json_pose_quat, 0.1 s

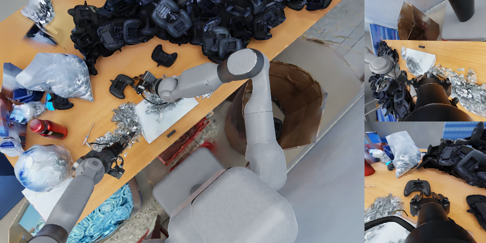R 669 -99 744, 71 28 -64, 37 -93 0, 32. L 441 48 806, 20 -66 -73, -11 72 -68, 7. Camera 173 -7 1906, 15 -13 -98, -65 -76 0
{"right": {"position": [0.669, -0.099, 0.744], "rotation": [0.081, -0.890, -0.170, -0.416], "gripper": 0.032}, "left": {"position": [0.441, 0.048, 0.806], "rotation": [0.074, -0.090, 0.925, -0.362], "gripper": 0.007}}

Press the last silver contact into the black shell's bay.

{"right": {"rotation": [0.081, -0.889, -0.170, -0.416], "gripper": 0.022}, "left": {"position": [0.457, 0.041, 0.814], "rotation": [0.119, 0.047, 0.930, -0.345], "gripper": 0.005}}
